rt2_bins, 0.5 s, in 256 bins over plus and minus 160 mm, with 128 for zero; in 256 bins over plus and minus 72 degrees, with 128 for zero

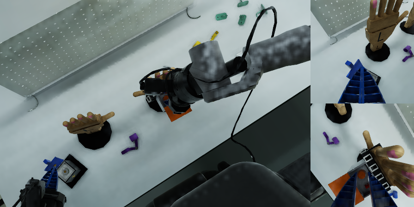R 336 -126 182, 20 25 -95, 84 -55 3, 23. L 327 282 145, 64 -51 -58, -62 -78 -1, 0. Camera 189 9 1055, 17 -10 -98, -53 -85 0

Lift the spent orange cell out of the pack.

0 127 128 122 128 128 128 199 128 128 128 128 128 128 255
